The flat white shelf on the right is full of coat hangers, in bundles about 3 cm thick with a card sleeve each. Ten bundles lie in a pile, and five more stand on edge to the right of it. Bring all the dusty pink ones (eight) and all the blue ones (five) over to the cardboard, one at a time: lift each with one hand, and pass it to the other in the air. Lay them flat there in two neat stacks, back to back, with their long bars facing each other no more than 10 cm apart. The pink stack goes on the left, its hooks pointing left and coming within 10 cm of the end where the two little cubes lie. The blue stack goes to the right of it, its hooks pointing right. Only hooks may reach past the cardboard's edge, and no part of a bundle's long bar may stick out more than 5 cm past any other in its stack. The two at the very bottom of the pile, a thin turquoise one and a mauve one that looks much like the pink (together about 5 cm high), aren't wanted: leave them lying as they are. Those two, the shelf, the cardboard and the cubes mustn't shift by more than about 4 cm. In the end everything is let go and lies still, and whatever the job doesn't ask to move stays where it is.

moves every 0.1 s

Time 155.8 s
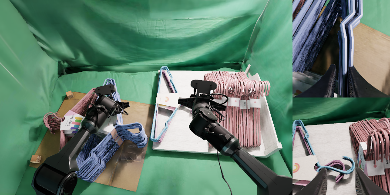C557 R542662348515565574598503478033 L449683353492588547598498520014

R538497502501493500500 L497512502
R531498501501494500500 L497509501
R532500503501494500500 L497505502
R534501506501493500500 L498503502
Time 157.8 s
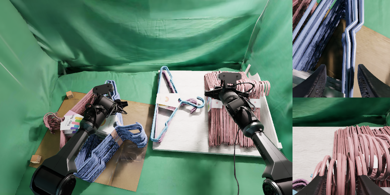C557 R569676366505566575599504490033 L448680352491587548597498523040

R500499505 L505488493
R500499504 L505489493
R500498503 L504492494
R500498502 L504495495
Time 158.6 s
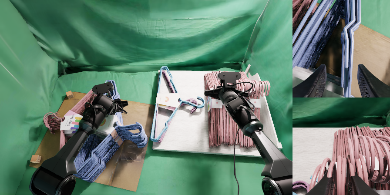C557 R570676367505566575599504490014 L449678351491588547597498522040

R500498501501500500483 L502498498
R500498501500500500491
R499498501500500500491
R499499500500500500491
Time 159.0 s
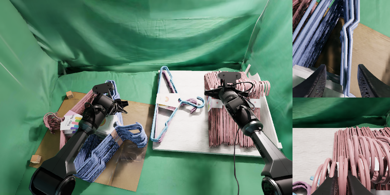C557 R570676367505566575599504490010 L449677351491588547598498522040

R500499500
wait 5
R499489500501500500491 L500495498501504501500
R498479500502499500491 L500489496502507502500
R495467500 L501480493505514504500
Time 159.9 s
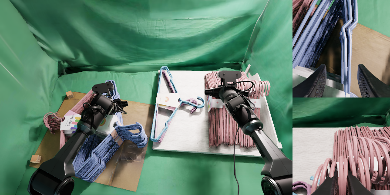C557 R570675367506567574599504489010 L449675350493587549599499517040

R491457500503499499491 L501475490506518505500
R490449500505499500491 L502474489507521507500
R489445500506498500491 L503474489508522507500
R483444496507495502491 L504475489509523507500
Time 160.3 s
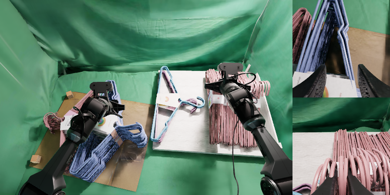C557 R568666367507568573599503488010 L449666347497583555600504498040

R479443492506493503491 L504475488509523507500
R471445487507490505491 L505475488509522507500
R467444483507488507491 L505476487509522508500
R464446479508486508491 L506477487509522508500
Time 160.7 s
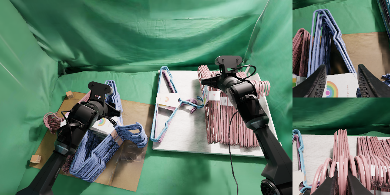C557 R560654365496568573600508498010 L449656341507577563595515472040

R463447476508485509491 L507477486510522508500
R464450473509485510491 L508477485510522507500
R466451472509485510491 L509477485510521507500
R468453469509484511491 L509478485510521507500
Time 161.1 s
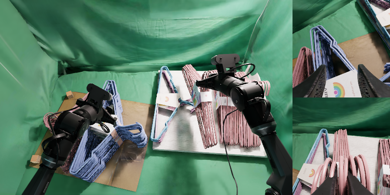C557 R550646359481566572598516511010 L450648336516572568585524454040

R470454468509484511491 L509479484511521508500
R472455465509484512491 L510479483511521508500
R474457464508485512491 L510479483511520508500
R476461463508486512491 L511480483511520507500
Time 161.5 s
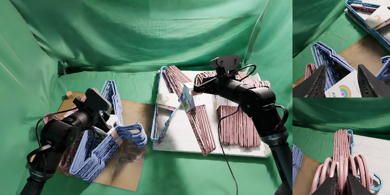C557 R540637349460561569592525531010 L453640329528565571568539438040

R478464462507486512491 L512480483512520507500
R479465461507486513491 L512480482512520507500
R480466461507486513491 L512480482512520507500
R480466461507486513491 L512481481512520508500
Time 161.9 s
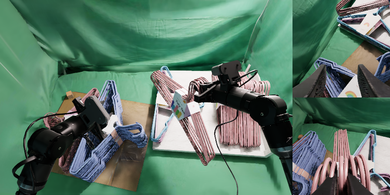C557 R533632338444555562582533546010 L456633323539559571548552430040

R480466462506486513491 L511481481513520507500
R479467462506486514491 L511481480513519507500
R479468463506486514491 L511482479513519507500
R477469464506486514491 L511483479512518507500
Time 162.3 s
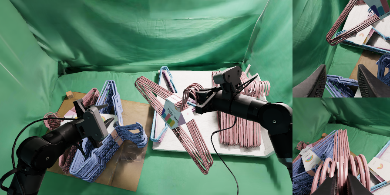C557 R526626328429547553570538560010 L459627316551552568527566430040

R477468464505486514491 L511484479512518507500
R476468465505486514491 L511484479512518507500
R476469465505486515491 L511485479512518507500
R475469464504486515491 L511486478512518507500
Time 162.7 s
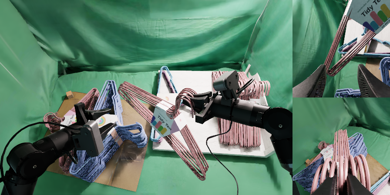C557 R519621320418538543557542571010 L463621309562547563506577437040

R475469463504485515491 L511487478512518507500
R483473472503490512491 L507491486508512505500
R485475473502491512491 L507493488508511504500
R487476475502491511491 L506494489507510503500
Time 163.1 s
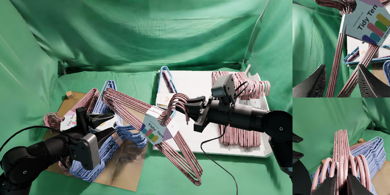C557 R513618314411531534545543578010 L465618303569544558491584446040

R487476475502491511491 L506494488507510503500
R490478479501493510491 L505495492505507502500
R492479480501494510491 L504496493504506502500
R493481481500495510491 L503497495504505501500
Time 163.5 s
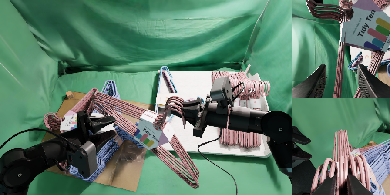C557 R510616310408526528537544582010 L467616300572543554484587453040

R494481481500495510491 L503497495503505501500
R494481481500495509491 L503497495503505501500
R495480482500495509491 L503498495503505501500
R495481482500495509491 L503498496503504501500
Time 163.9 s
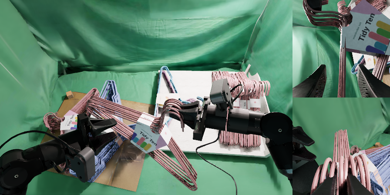C557 R508614308406523524532544584010 L468615298575542551479589459040

R495481482500495509491 L503497496502504501500
R496482484500496508491 L502498498
R498483487500497507491
R499484489500498507491 L501501502
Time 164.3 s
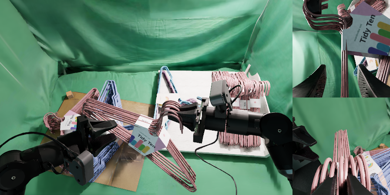C557 R507614306405522521529544585010 L468614296576541550477589461040

R500484489499499507491 L501502503
R500484490499499507491 L501501502
R500484490499499507491
R500486492499499506491
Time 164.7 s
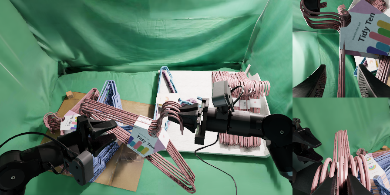C557 R507611304404518520526545585010 L468614296577541550477589461040

R500491495499500504491
R500496499
R500499502
R500500503
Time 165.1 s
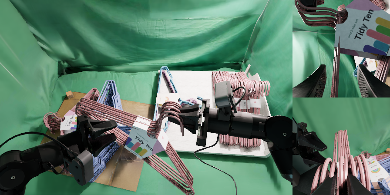C557 R507610303403516520525546585010 L468614296577541550478589461040

R500501502
R500501502
hold
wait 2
L504504513501500500500
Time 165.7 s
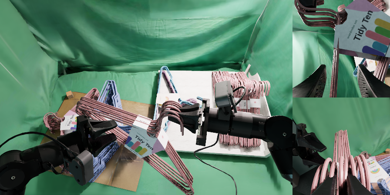C557 R507609303403516520525546585010 L468614296577541550478589461040

L508508524
L516510527502502500500
L523513527
L523511519
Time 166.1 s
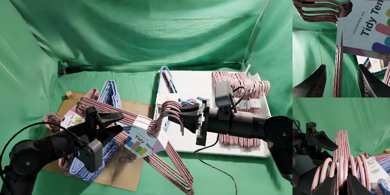C557 R507609303403516520525546585010 L473616304577540550478590462040

L520509511
L511507507
L505505504
L503504502
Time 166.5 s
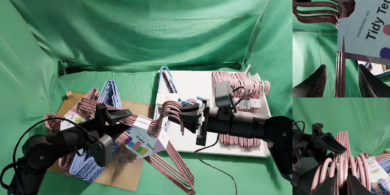C557 R507610303403516520525546585010 L476618306577540550478590462040

L503504501
L503504501
L502504502
L502503502
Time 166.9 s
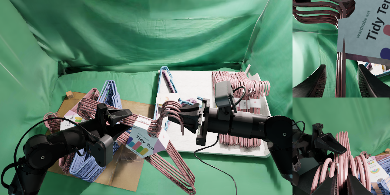C557 R507610303403516520526546585010 L477618306577540550478590462040

L501503501
L501502500500500500461
L501501499500500500461
L500499499501500500476
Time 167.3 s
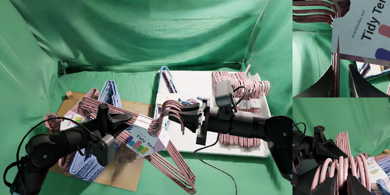C557 R507609304404516521526546585010 L477620307577541549477589461016

R499501499 L500497499501500499486
L500497499501500499486
L500497499501500499486
L500497499
L500497499
R499501499500499500538 L500497499
R499501499500499500538 L500498499
R500503499500500499527 L500497500
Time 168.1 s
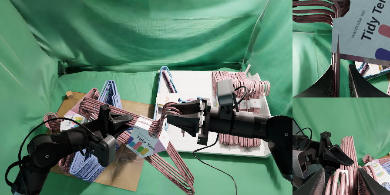C557 R506607302403512520523548585042 L477621307576543549475589462016

R501509502501501497507 L499493500
R501510503501501496500 L499492499
R501509503501501496500 L499492500
R501507502 L499492500
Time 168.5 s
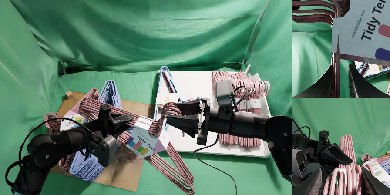C557 R507608303403514520525547585045 L477621307576543549475589462016

R509506500 L499492499
R517505498 L500493499
R529501493501503501500 L494497502498497497490
R536497488501507503500 L489501505497494496490
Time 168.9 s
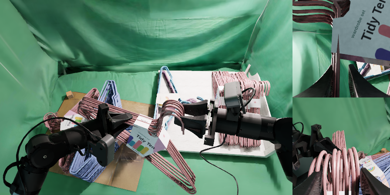C557 R513610303404515525529546584045 L477619307576541550478589461016

R529492486501509501487 L479506510494488494490
R519489487500509499487 L472510513491483492490
R512492493497510496493 L468513516490480491490
R511495499496513494500 L468513517490479490490
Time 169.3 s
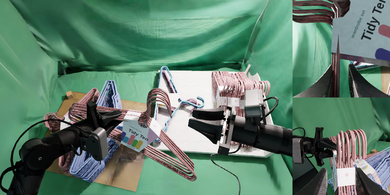C557 R520608299408518535539546580033 L468622311570541559493586450016

R511499507495515493500 L467514516490479489490
R511502511495515493500 L466515516490479489490
R511507515495515493500 L466516516490479490490
R511509518495515493500 L466516515490479489490
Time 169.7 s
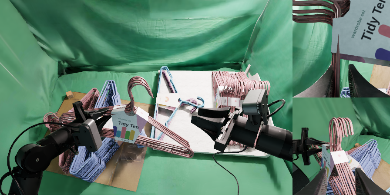C557 R523610302415527546553546571033 L459627316560541569512580442016

R511511520495515493500 L466517514491479489490
R511512523495515493500 L464518514491479489490
R510515526495515493500 L463518513491479489490
R510517528495514493500 L463518513491479489490
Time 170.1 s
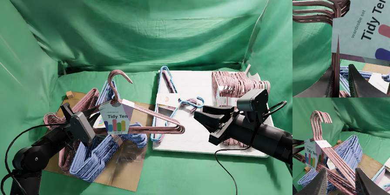C557 R527614306426537556567543560033 L447632320547543577534571439016

R510519529495515493500 L463519512491479488490
R509520530495515493500 L463519511491479488490
R508521530496515493500 L462520511492478488490
R508522531496515492500 L462520510492479488490
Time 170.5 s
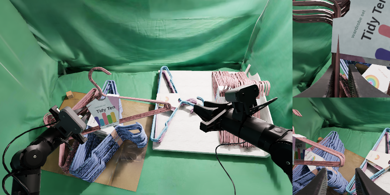C557 R530622315441548565581539545033 L434638325532546583559558444016

R509522530496515492500 L460522510491478489490
R508523529496515493500 L459524511491479489490
R508524529497515493500 L459527511491479489490
R507524528497515493500 L458528510491479489490
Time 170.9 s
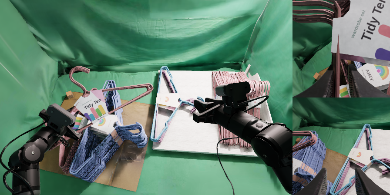C557 R533629322456556570590533530033 L422645328518551584577545456016

R505517521498511495500 L472521506493485492490
R504518520498511495500 L472521505494485492490
R504520521498512495500 L468523505493484491490
R503517517498510496500 L474519504495487493490
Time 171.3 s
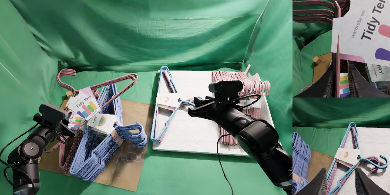C557 R535635328469560574595527518033 L413651330509555583588534467016

R504519518498510495500 L471522504494486492490
R504521519498511494500 L468525503494484491490
R503518516498509495500 L475521502494488493490
R504522517497511495500 L472524501494486492490
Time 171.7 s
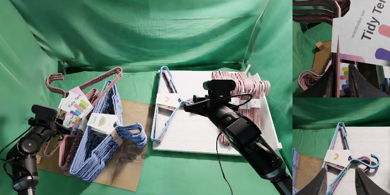C557 R536640332479562575597523508033 L404657331502560580595524480016

R505525518497512494500 L470527500493485492490
R504522514497510494500 L476523500495487493490
R505524515498511494500 L474526499494486493490
R505525516498512493500 L472530498493485492490
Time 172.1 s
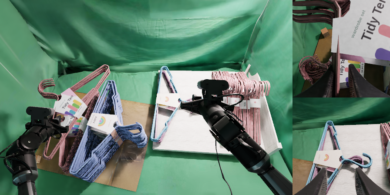C557 R537646337491565576599517498033 L397664332496565576599515493016

R504521513498511494500 L477526498494488493490
R505523513498511494500 L478530496492488492490
R505523512499511494500 L480531495492489493490
R505523513499511494500 L482531495492489493490
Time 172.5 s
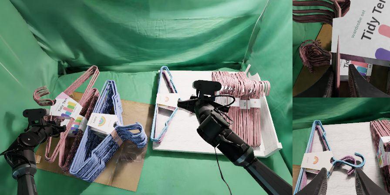C557 R538653340502566575599511487033 L390672332492571570600505506016

R504520511499510495500 L487529494492492494490
R504517509499508495500 L492525494492494496490
R504513506500507496500 L496522493493496497490
R504511505500506497500 L497519493493498498490
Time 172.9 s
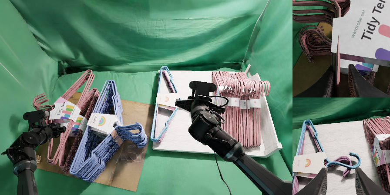C557 R538657343510566575598507481033 L388678331491576565599500514016

R504510504500506497500 L498516494494499499490
R503509504500505497500 L499514494495499499490
R503509504500505497500 L500514494495499499490
R504509504499505497500 L500514494494499499490
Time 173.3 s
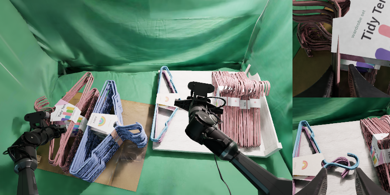C557 R538659344514565575597506477033 L387682331492578562599497517016

R504509504499505497500 L499515494494500499490
R503507503499504498500 L500511494495500500490
R503503502500503498500 L501508494496501501490
R503501501 L501506494497501501490
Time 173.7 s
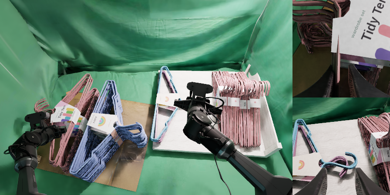C557 R538661344516565574597504475033 L386684330491580559598497519016

R502501501 L502506495497502501490
R502501501 L502505496497502501490
R502501501 L502504496498502501490
L502504496498502501490
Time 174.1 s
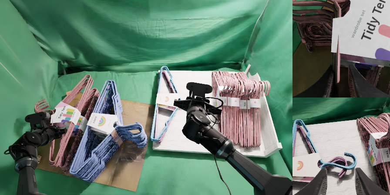C557 R539661344518565574597503474033 L387685330491581559598497519016

L502503497
L501501498
hold
hold
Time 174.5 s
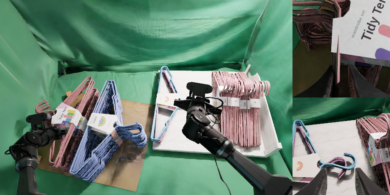C557 R539661344518565574596503474033 L387686329492581558598498517016

hold
hold
R514498501500498500500 L500512500
R528497501500496500500 L500524501
R540496502500494500500 L500530501
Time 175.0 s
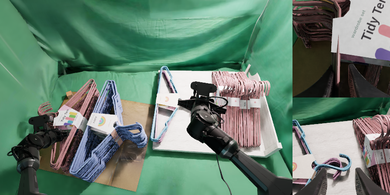C557 R545661345518565574597502474033 L388690328492582557599499516016

R542494502501493501500 L498529503
R536495502501493501500 L497523504501499500490
R535497504501493501500 L496517504
R536498507501492501500 L496513504
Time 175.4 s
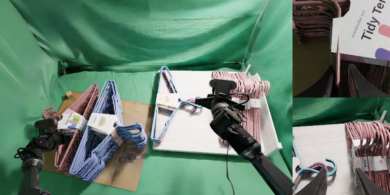C557 R559660346515566574598502479033 L388697328493582557599499515016

R530499506501493502500 L496510503
R529500509502492502500 L497507502
R530502512502492502500 L497504502
R522501510502494501500 L497502502
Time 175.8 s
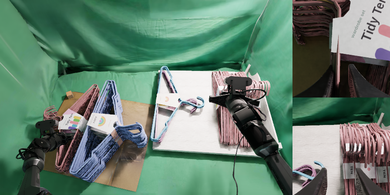C557 R571662349509566574599502485033 L388699329492582557599499515016

R520504515503495501500 L497502501
R520508520502496501500 L497502502
R518515526502497501500 L497502502501498499526
R513519529 L497501501501499499526
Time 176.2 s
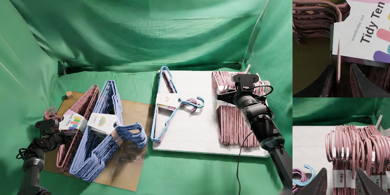C557 R577666355507567574599502489033 L387699329491581558599498517029

R507516530503499502500 L499502500500499499519
R503513529503499502500 L503505498
R502511527503499502500 L504500495497502500500
R501510525503500501500 L504494492497502500500
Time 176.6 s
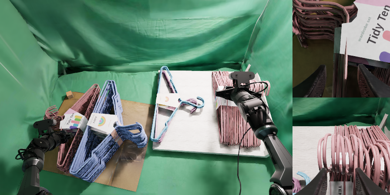C557 R579672362506567574599503489033 L386698330491580559598498518040

R501508522504500501500 L505483488497503499500
R501506520504500501500 L507475485497503499500
R501501514504500502500 L506473488498507503500
R502497509504500501500 L503476491499510507500
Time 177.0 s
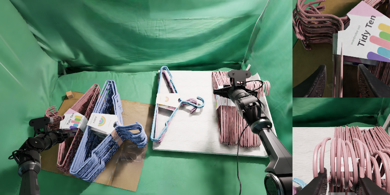C557 R579677368506567574599503489033 L388688328491579561599500514040

R501494505503500501500 L508476494501515511500
R501493504503500501500 L514475495502518513500
R501494504503500501467 L523472495503520512500
R501495503503500501467 L529471496503521511500
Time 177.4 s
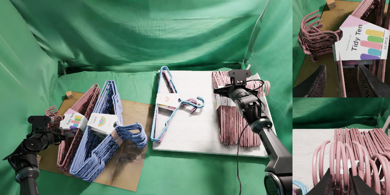C557 R579676369506566575599503489013 L391678327491574567599514497040

R501496502502500501483 L524482497501516506500
R500497502502500501492 L526484496501515506500
R500497502502500501491 L530482495502517506500
R499497502502500501491 L526486495502514505500
